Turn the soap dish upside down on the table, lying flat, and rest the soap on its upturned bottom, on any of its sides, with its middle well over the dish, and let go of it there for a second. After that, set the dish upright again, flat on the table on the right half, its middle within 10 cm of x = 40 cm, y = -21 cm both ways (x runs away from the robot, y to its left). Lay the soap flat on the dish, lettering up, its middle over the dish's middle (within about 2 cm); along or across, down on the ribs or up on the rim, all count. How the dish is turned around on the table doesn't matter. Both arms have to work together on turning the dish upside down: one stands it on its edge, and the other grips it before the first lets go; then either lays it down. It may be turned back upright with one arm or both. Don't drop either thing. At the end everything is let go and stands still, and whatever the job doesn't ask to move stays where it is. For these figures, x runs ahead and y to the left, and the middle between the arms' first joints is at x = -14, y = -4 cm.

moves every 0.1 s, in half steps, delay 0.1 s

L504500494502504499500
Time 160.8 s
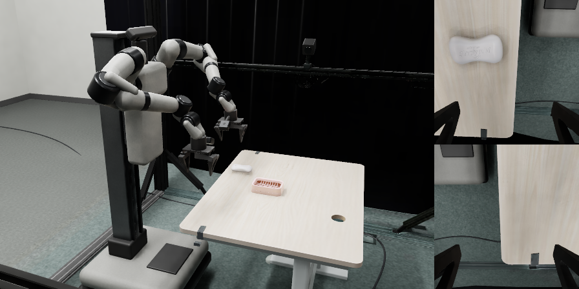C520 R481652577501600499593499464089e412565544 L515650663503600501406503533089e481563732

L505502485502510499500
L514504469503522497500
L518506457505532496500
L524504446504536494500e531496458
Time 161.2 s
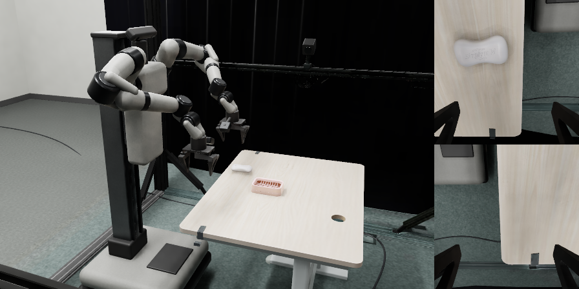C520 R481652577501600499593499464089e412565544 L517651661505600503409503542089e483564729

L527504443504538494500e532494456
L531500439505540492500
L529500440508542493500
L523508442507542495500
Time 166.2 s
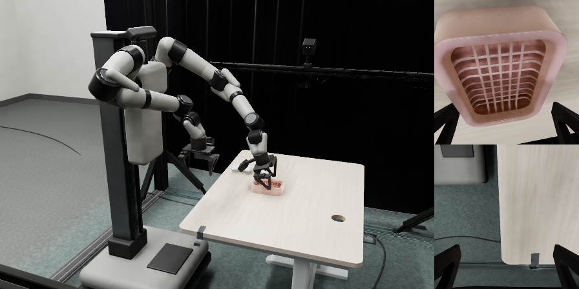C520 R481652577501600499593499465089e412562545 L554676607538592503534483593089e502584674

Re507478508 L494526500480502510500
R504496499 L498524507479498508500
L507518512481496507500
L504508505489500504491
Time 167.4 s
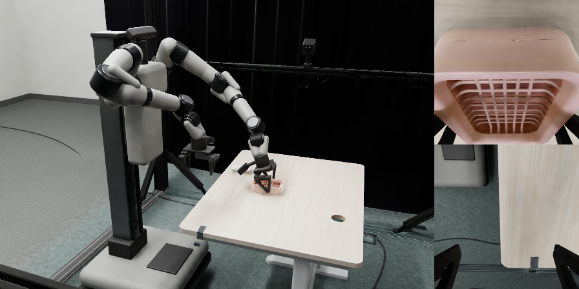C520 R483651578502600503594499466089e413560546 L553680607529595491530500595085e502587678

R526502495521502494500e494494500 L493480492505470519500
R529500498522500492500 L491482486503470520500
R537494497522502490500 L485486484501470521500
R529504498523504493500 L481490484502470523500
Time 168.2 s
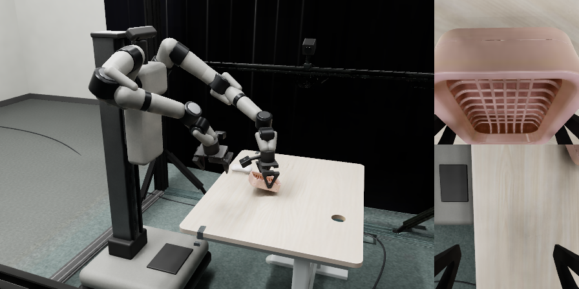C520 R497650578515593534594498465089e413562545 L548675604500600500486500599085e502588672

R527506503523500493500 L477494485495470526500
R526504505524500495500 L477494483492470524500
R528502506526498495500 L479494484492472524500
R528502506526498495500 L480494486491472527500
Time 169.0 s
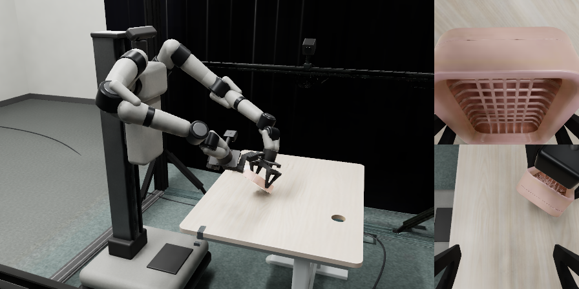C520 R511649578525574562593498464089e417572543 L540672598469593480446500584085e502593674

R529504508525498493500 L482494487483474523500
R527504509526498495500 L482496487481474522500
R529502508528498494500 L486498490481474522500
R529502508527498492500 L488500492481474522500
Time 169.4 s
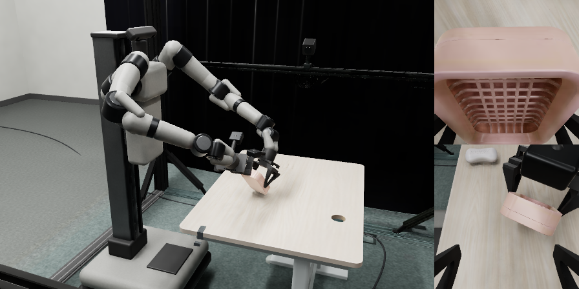C520 R518648579530561574593499464089e421580543 L536670595459583462432500573085e501597679

R529504508525498493500 L488500492478474521500
R528504511526498495500 L488500492475474520500
R526502512523498493500 L492504495475476520500
R525504514519498495500 L492506497475476520500
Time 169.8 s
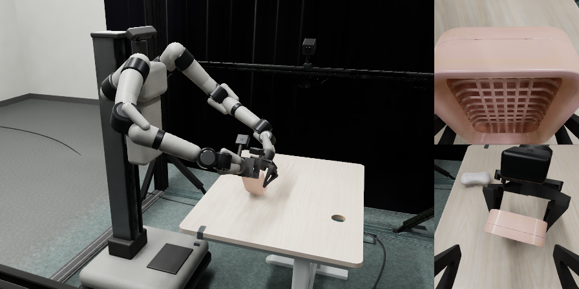C520 R525648579533545583593499464089e426589545 L534670592457568441419500559085e499603685

R521506522516498496500 L492508497475476518500
R519506527514498497500 L492508497471478515500
R515508533510498498500 L497510499473480514500
R512508532 L498510501479484512500
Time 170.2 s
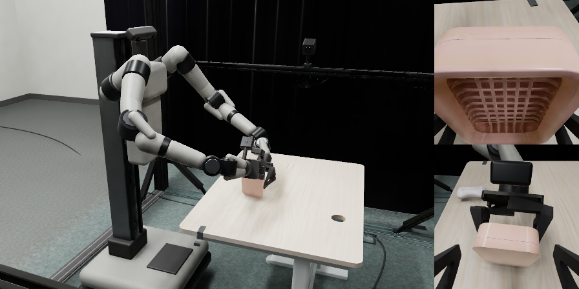C520 R530649583533536587593500464089e430596548 L533671591461550423411500545085e495610690

R507508523 L497508499486490508500
R506510517 L497506499489492504500
R502514516 L498508501491494504500
R501512519 L498508501491494505500
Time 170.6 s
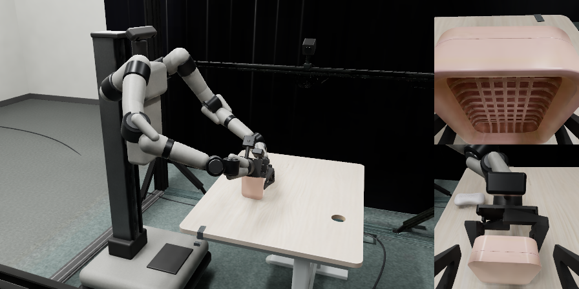C520 R532648587534534588593499464089e432598549 L533671590465540415408500539085e493615692

R501512513 L498508501493496505500
R501510513 L497508499
R500510511 L496508500499498503500
R498512511 L496506500497498503500
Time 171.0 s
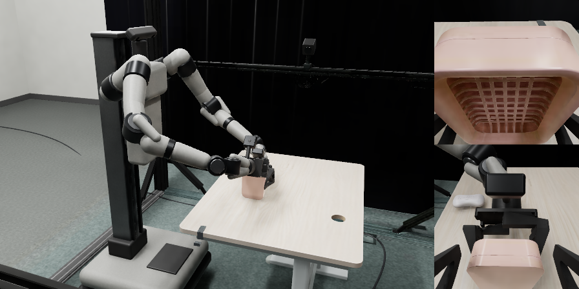C520 R533649590534534588593500464089e433598550 L533671591466535413407501536085e491617692

R499510509 L496506500
R499510509 L496508500
R499508509 L496506500
R498510505 L496506501
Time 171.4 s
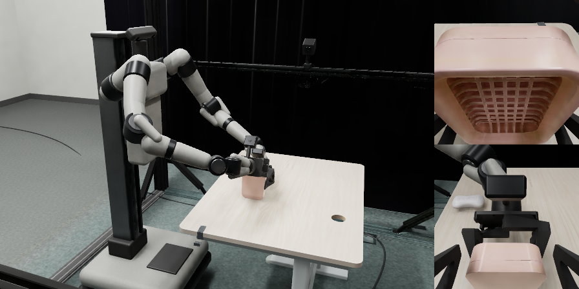C520 R533649591534534588593500464089e433599550 L533671590467534412407501536085e491617692

R497508503 L498504501
R496508501 L498504501
R496508501 L498504501
R496508501 L499504503
R496508501 L499504503
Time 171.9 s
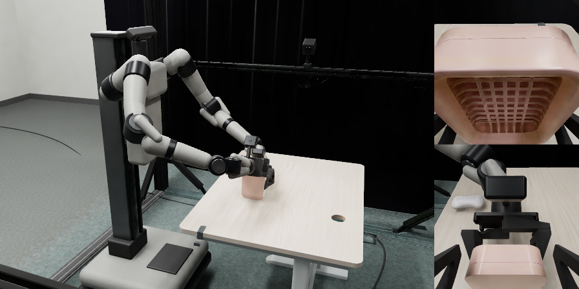C520 R533650592534534588593500464089e433599551 L533671590467534412406501535085e491617691

R496506501 L499504503
R496504501 L499504503
R498504501 L499504503
hold
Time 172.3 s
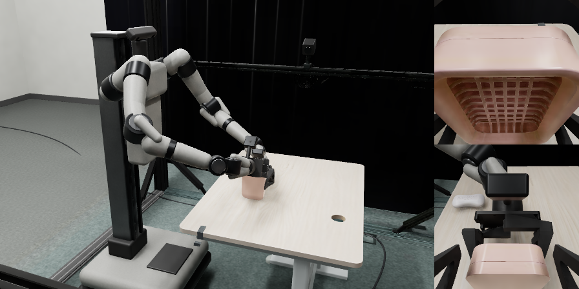C520 R533650592533534588594500465089e433599551 L533671590467533412407501535085e491617691

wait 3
R501502502
R502502506
R505514507
R505526507
R501532504
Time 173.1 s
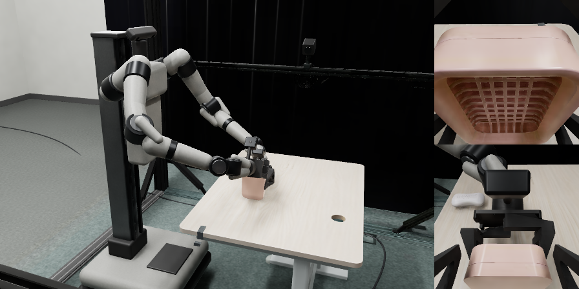C520 R533653593533535588594501465089e434600551 L533671590467533412407501535085e491617691

R501524502
R502516499
R500514500
R500506500
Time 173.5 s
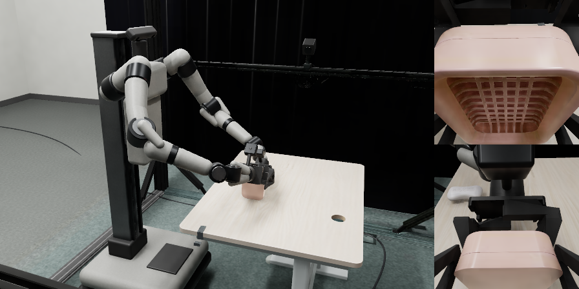C520 R534658593534535587593501464089e435603553 L533672590467533412407501535085e491617691

R500504500
R500504500
R500506500
R500508500
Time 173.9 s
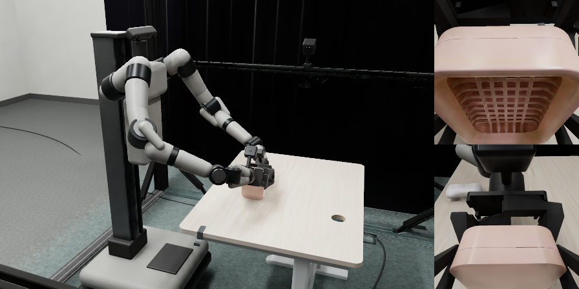C520 R534660593534535587593501464089e436605554 L533672590467533412407501535085e491617691

hold
R500500500
R500498500
R500498500501500497490
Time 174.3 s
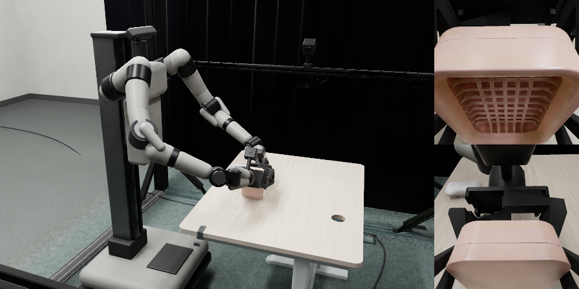C520 R534662593534535587593501464089e436606555 L533672590467533412407501535085e491617691

R500498500501500497490
R499498498499500498494
R499498498499498498494
R499496498499500498494
R500496500499500498504
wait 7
L500500500502498499514
L500500500502498499506
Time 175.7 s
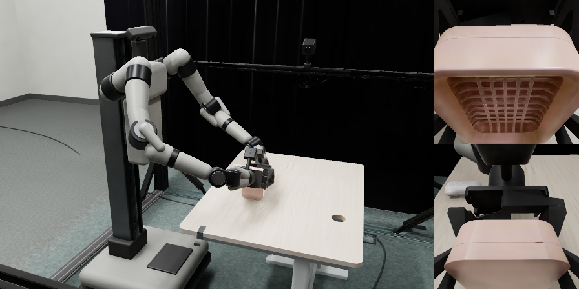C520 R534662593534535587593500464086e436606555 L533672590467533412407500536085e491617691

hold
R500504496 L503488497
R499506496 L504486494
R499504496 L503490497
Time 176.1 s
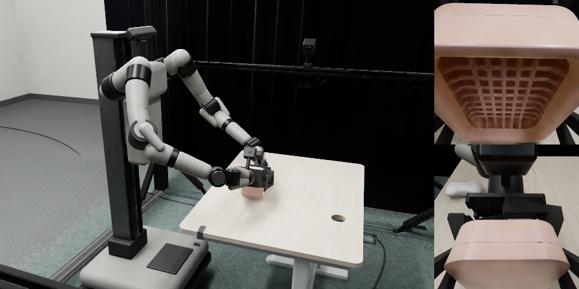C520 R533662594533535588593500464086e436606555 L532674591467535412406499534089e491618692

R501502497 L507484508
R499502498 L512478519
L519468540
L521462554500502500500
L519472544
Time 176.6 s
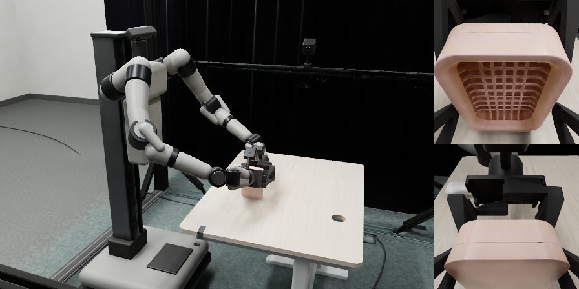C520 R533662594534535588593500464086e436606555 L534669596467534412406500535089e491616696

R501498502498500501500 L514482542504506494500
R503496501494500502500 L509478546505514490500
R501494504483500506500 L508482550507522480500
R503486503472498511500 L502490546510526475500
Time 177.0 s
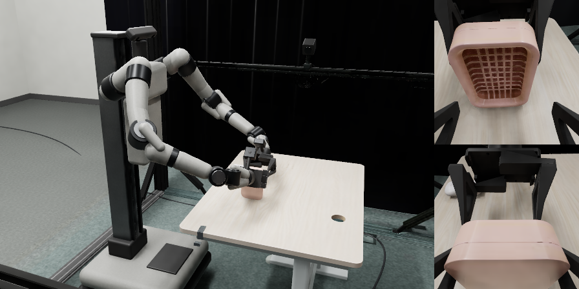C520 R533662594533537587593501464086e436604554 L535666605462539416409502542089e492611702

R504486500464498512500 L499494543510528475500
R507488495459500511500 L498494546510530475500
R504496499459498511500 L499498548512530476500
R506500498460498513500 L501498547512528476500
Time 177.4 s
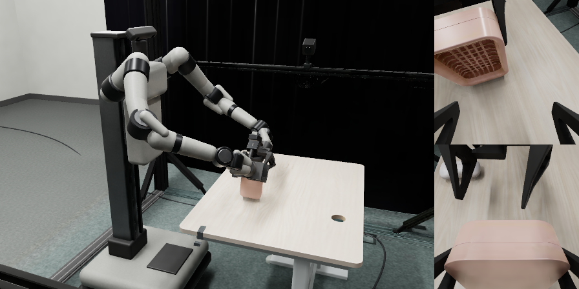C520 R533662595528560575593502464086e437595552 L534665614453552429422514561089e494607705

R506502498460498513500 L499498548512528474500
R508502503461498510500 L496498546512530476500
R508502510463496510500 L494498547512532476500
R507506506461498510500 L497494542510532475500
